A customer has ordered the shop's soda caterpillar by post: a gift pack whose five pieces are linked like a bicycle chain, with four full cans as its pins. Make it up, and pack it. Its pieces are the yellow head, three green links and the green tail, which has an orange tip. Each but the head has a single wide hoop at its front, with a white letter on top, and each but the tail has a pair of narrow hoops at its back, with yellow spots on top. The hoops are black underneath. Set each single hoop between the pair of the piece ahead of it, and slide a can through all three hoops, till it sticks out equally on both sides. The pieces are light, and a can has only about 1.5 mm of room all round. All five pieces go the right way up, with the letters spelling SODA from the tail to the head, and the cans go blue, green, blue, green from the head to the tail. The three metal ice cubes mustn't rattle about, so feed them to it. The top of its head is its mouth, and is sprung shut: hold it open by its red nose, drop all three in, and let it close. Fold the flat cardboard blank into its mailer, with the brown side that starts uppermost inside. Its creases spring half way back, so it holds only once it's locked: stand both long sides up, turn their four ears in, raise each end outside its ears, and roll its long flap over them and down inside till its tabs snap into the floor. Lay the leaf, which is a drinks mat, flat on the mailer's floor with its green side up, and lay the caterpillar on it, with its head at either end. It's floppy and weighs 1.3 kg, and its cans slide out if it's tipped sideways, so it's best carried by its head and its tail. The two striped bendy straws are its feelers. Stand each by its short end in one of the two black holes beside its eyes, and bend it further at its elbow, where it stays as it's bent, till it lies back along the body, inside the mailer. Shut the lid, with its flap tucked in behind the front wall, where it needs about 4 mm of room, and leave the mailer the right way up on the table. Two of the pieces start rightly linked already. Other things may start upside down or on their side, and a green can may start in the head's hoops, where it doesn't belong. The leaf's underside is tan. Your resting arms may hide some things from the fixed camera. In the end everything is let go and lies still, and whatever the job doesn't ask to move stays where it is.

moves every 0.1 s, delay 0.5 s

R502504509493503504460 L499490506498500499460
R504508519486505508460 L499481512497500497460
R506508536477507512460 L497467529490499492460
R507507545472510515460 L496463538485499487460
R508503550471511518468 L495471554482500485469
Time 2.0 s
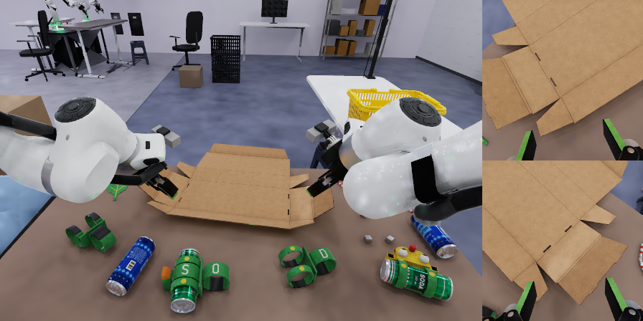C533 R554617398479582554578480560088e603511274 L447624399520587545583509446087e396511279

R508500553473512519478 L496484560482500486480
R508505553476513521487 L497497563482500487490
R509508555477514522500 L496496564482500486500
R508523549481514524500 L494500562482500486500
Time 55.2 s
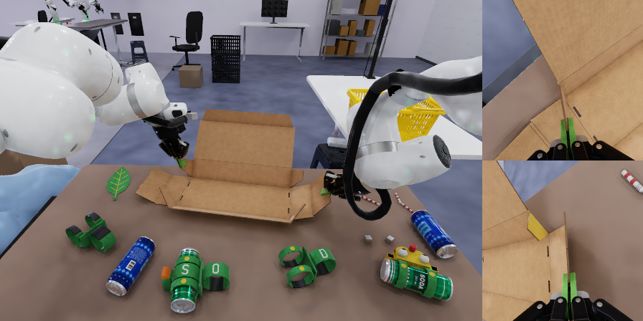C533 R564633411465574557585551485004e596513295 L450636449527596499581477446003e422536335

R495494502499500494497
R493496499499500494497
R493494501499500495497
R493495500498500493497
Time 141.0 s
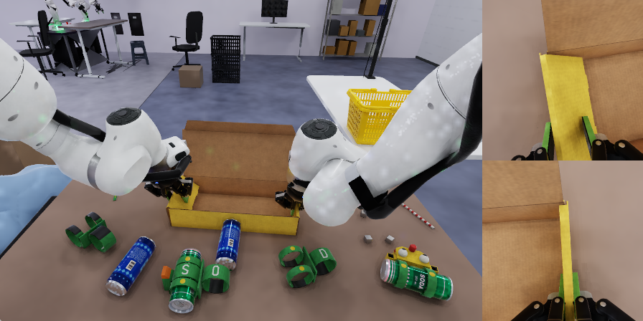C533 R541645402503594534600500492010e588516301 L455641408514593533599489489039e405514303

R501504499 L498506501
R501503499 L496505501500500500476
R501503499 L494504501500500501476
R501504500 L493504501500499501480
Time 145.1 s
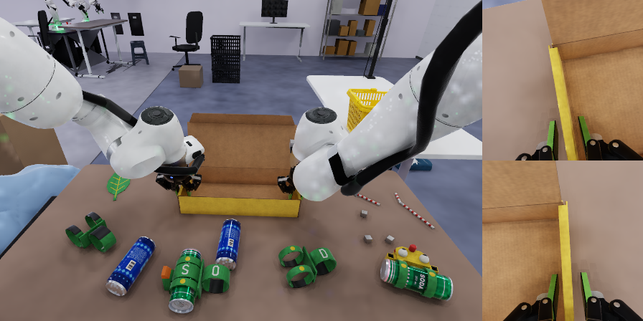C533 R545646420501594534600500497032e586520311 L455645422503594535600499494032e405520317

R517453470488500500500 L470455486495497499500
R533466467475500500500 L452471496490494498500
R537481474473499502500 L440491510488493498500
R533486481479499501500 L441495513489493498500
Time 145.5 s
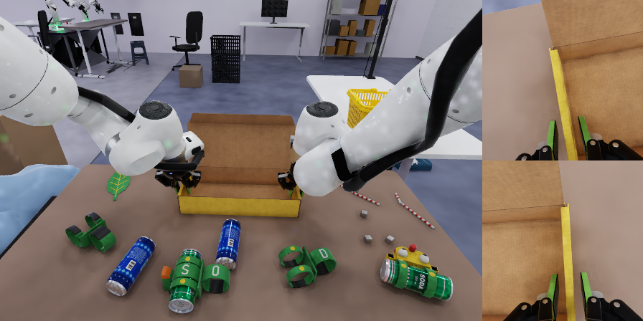C533 R545639418501594534600500497032e588519307 L455639420503593535600499494032e405518312

R517498487490500500500 L444499510489493499500
R504499497 L442500511489494499500
R497500502 L442507512489493499500
L444512512489493499500
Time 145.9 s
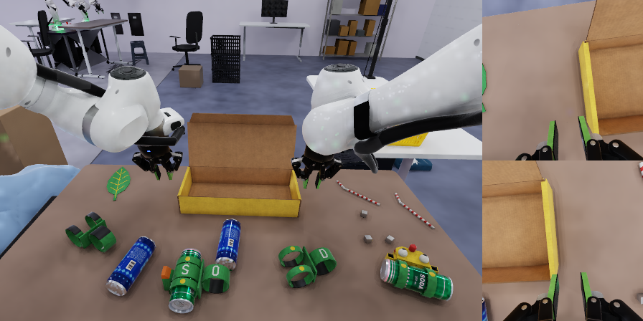C533 R554623406501599513600500496032e595513296 L441623416502596528600498501032e404513297

L452515509491494500500
L461513509493495501500
L482506504496498501500
L496501502
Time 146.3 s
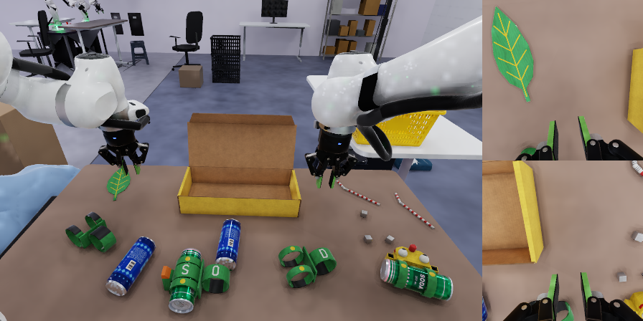C533 R560621402500600500600500497032e596513296 L415623421501599512599498512032e400514302

L503498499
L501499499
hold
hold
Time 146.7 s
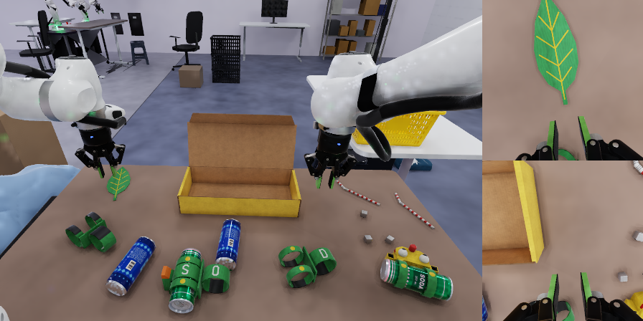C533 R560621402500600500600500497032e596513296 L395629425500600500598500521032e395517312

hold
hold
L501518500
L502535500
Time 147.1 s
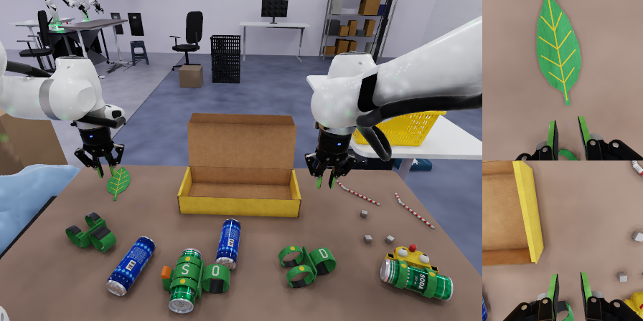C533 R560621402500600500600500497032e596513296 L396629425500600500598500521032e394518314

L502550502
L500549503
L499531502
L500517501
L500505501
L499504501
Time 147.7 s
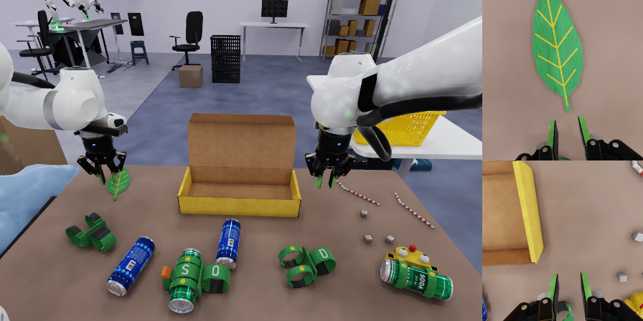C533 R560621402500600500600500497032e596513296 L397641424500600499598500521032e394520318

L499504501
L500502501
L501500500500499500468
L500500500500499500468
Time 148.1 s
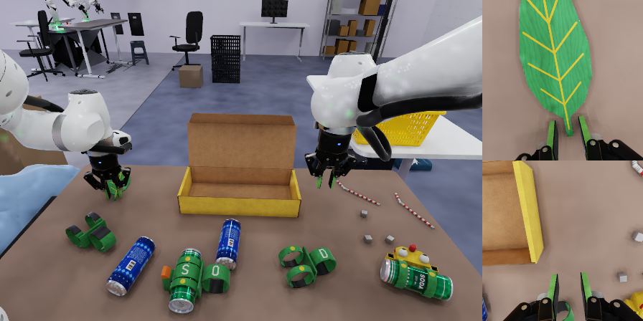C533 R560621402500600500600500497032e596513296 L397650425500600500598500521032e392523323

L500500500500500500472
L499501500500500500482
L500501500500500500492
L500501500500500500492
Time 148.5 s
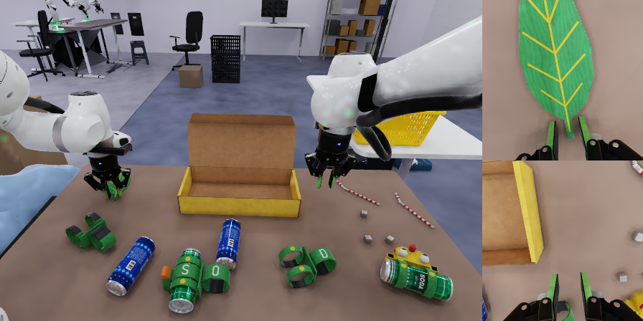C533 R560621402500600500600500497032e596513296 L397651425500600500598500521030e392523324

L500487500500500500492
L500474500
L511450499500498500492
L523438497500496499492
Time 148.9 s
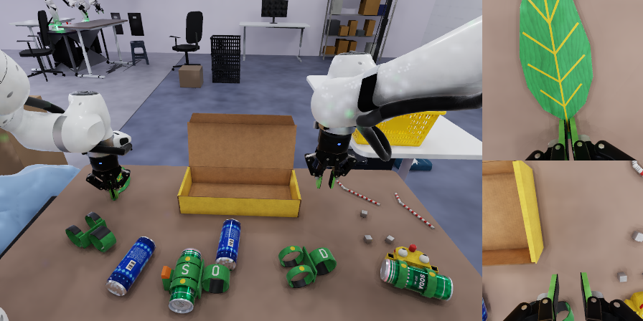C533 R560621402500600500600500497032e596513296 L397651425500600500598500522008e393522323

L536437497499489499492
L538442497499483499492
L547455499499482500492
L556463498499482500492
L565477497499481500492
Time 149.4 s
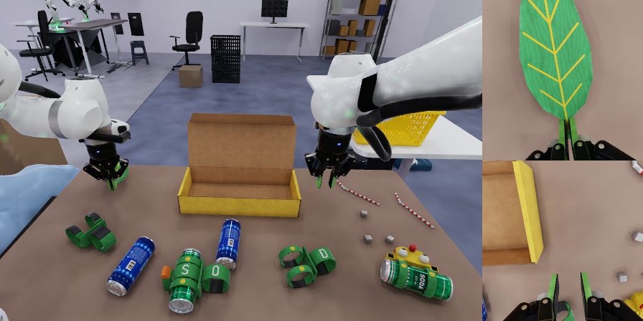C533 R560621402500600500600500497032e596513296 L399638425500600501597500524008e394520318

L566486499500481500492
L566497500500482500492
L567500500499482500492
L567500499499482500492
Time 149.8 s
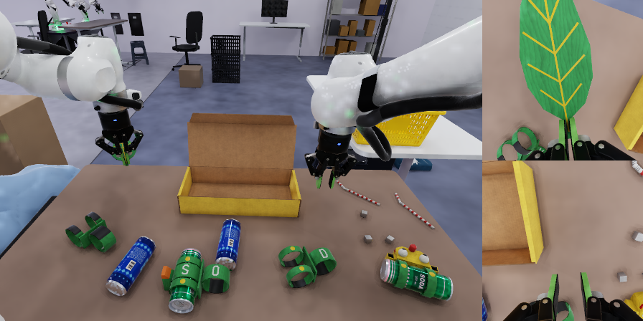C533 R560621402500600500600500497032e596513296 L417615424500600500589500546008e399516310

L567499500500482500492
L568499499500482501492
L568499499500482501492
L568501501499482500492
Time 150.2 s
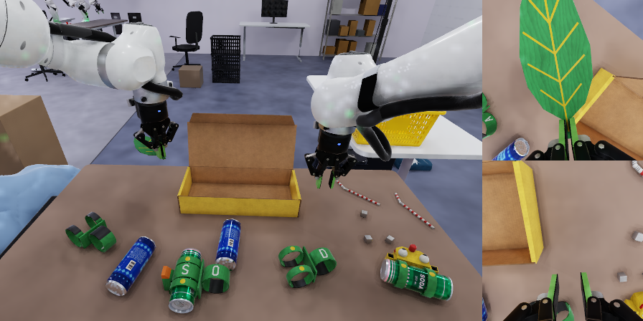C533 R560621402500600500600500497032e596513296 L445610423501600500573499568008e405518313

L567504501499482500492
L564513501499481500492
L564519500500481501492
L557533500500482501492
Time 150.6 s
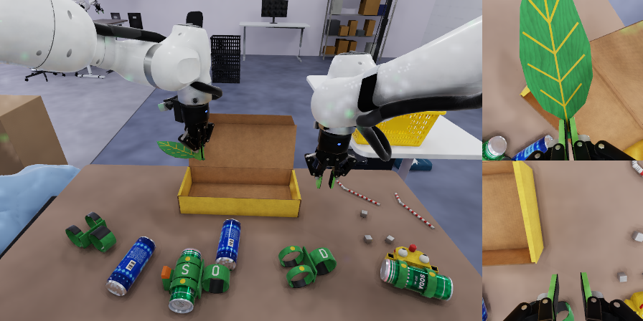C533 R560621402500600500600500497032e596513296 L477610422500600500549499587008e414524322

L550542502500482501492
L533554503500488500492
L521558503501495499492
L507548502
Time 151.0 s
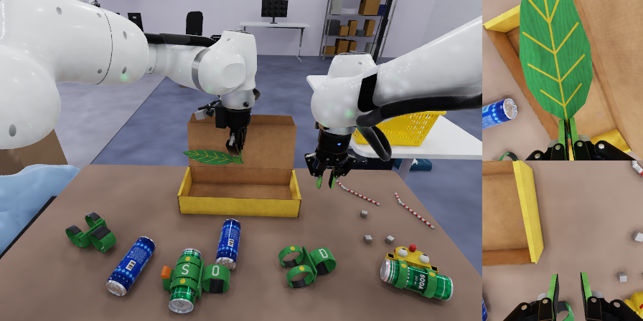C533 R560621402500600500600500497032e596513296 L502614421501600500526500597008e424534330

L502537501
L500522501
L500517501
L501509501
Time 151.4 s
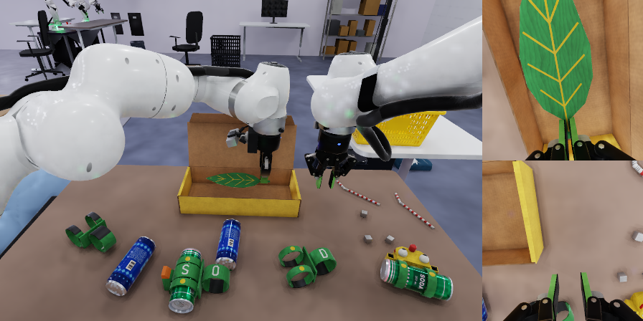C533 R560621402500600500600500497032e596513296 L520637421500600500505500600008e437548337

L500502501
hold
hold
hold
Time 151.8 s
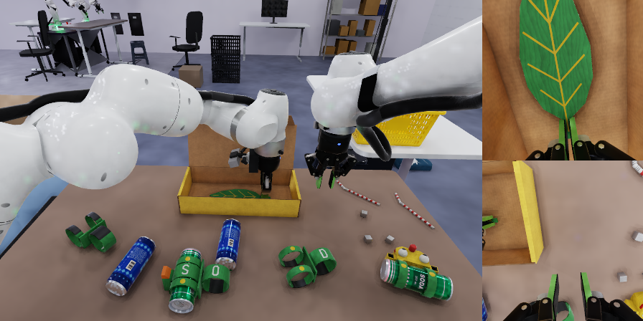C533 R560621402500600500600500497032e596513296 L521649421500600500505500600008e439552339

hold
R500501492497492506522 L500499499499500500514
R499502485495483511522 L500499499499500500512
R500502477494476518519 L501500500500500500512
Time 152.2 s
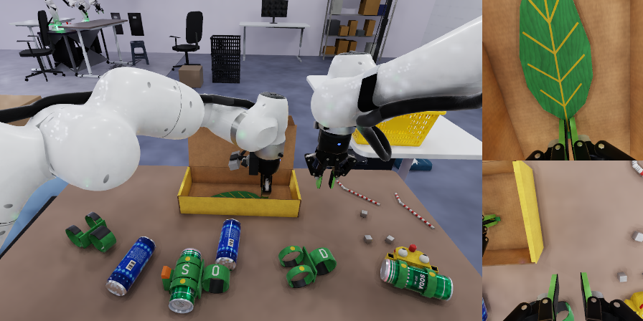C533 R560621402500600500600500497032e596513296 L521650422501600501505499600008e439553339

R500502474495473521510
R498502471496472524500
R498501471499471524500
R497500471504471525500 L500487501
R498500470507472525500 L500474500
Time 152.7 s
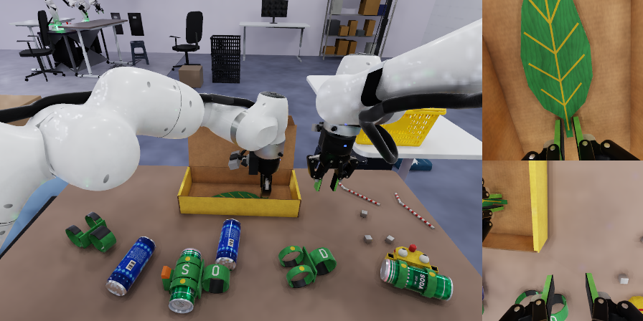C533 R560621398490599494599510514049e598513295 L521650421500600500505500600019e439553339

R499500469511473525500 L499449498
R499500469514474525500 L498435497
R498502469519475524500 L498437497499508500500
R499504468522476523500 L497446496499516500500
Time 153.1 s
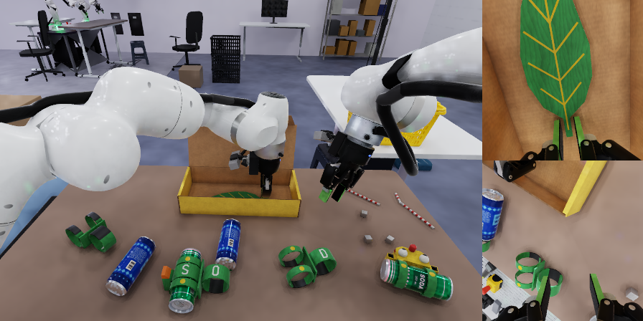C533 R559622385461590480570543556054e602512291 L521649422501600501505499600020e439551338

R499508469525478522500 L498464496500529499540
R499510470528479521500 L498470497501539498540
R499511475526483517500 L497473497501541498540
R498508479522487513500 L496473497501541499538
